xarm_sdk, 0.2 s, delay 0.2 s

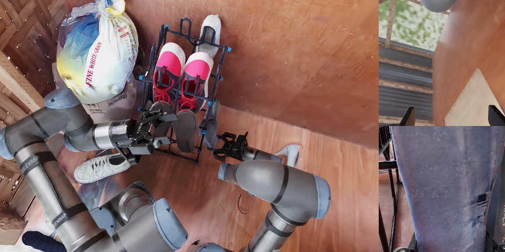R 489 -109 88, 19 91 -36, 98 -20 2, 70. L 272 38 611, 24 -88 42, 93 8 -36, 87. Camera 3 -14 1227, 42 2 -91, 28 -95 11
right.set_servo_cartesian([489.3, -109.2, 87.5, 177.5, -69.0, 80.8])
right.set_gripper_position(681)
left.set_servo_cartesian([272.1, 38.4, 610.7, -40.4, 56.6, -120.3])
left.set_gripper_position(841)

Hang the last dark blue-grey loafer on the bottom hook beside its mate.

right.set_servo_cartesian([488.0, -110.1, 83.6, 179.6, -69.3, 78.5])
right.set_gripper_position(290)
left.set_servo_cartesian([272.1, 38.4, 610.7, -40.5, 56.6, -120.2])
left.set_gripper_position(850)
